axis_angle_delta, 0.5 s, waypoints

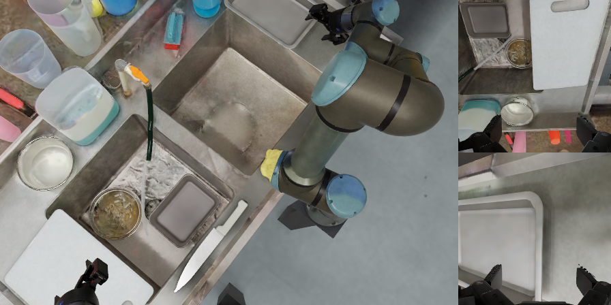R 387 -689 357, 53 1 -85, -85 -1 -53, 88. L 374 310 701, 50 0 -87, 2 100 1, 88. Camera 171 46 1575, 14 -17 -98, -78 -63 0

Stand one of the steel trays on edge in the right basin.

right position: 0.3 -0.1 -0.6; rotation: -0.34 -0.58 0.74 0.2; gripper: 3.2
